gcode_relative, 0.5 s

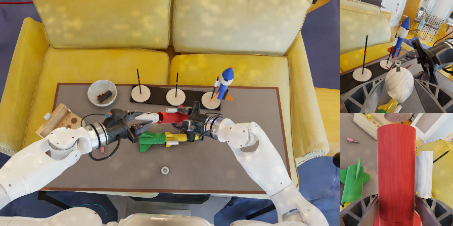R 454 -14 377, 40 76 -52, 84 -7 54, 42. L 403 88 469, 52 -78 -34, -73 -62 29, 39. Camera -14 3 1459, 41 0 -91, 5 -100 2

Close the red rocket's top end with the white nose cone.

T1 G91 G1 X0.6 Y0.3 Z0.6 A-0.1 B-0.1 C0.1 S0.0
T2 G91 G1 X1.0 Y-4.1 Z-3.0 A0.4 B-0.9 C-0.5 S0.0
